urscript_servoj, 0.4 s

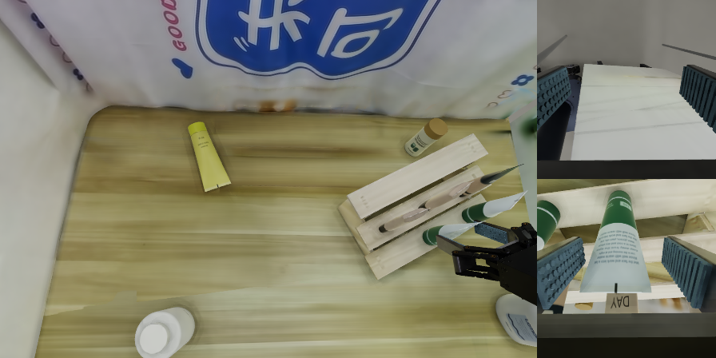R joints -13 1 -117 74 51 -160, 475 -387 142, 47 12 -87, -24 97 0, 66. L joints -55 1 -106 77 -128 69, 296 500 473, 27 2 -96, 96 0 27, 84. Camera 427 -28 665, 32 -8 -94, -11 -99 5
servoj([-0.2316, 0.0216, -2.0482, 1.2936, 0.8820, -2.7932]) # right
rq_move(56) # right
servoj([-0.9655, 0.0251, -1.8510, 1.3526, -2.2303, 1.2003]) # left
rq_move(0) # left

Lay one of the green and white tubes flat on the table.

servoj([-0.2908, 0.0443, -2.0235, 1.2438, 0.8205, -2.7656]) # right
rq_move(53) # right
